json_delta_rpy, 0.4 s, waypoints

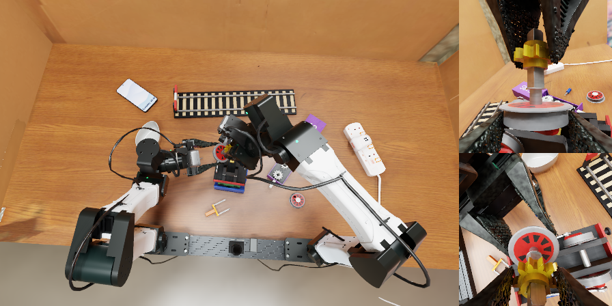R 248 31 251, 12 58 -81, 92 -37 -13, 33. L 251 72 202, 21 -98 -3, -95 -20 -25, 47. Camera 28 31 901, 31 1 -95, 5 -100 1

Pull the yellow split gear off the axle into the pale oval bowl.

{"right": {"position": {"x": -0.7, "y": 0.8, "z": 3.7}, "rotation": {"roll": 0.8, "pitch": -0.3, "yaw": 0.2}, "grip": 0.16}, "left": {"position": {"x": 0.3, "y": -0.2, "z": -5.5}, "rotation": {"roll": -0.1, "pitch": 2.6, "yaw": -0.1}, "grip": 0.32}}
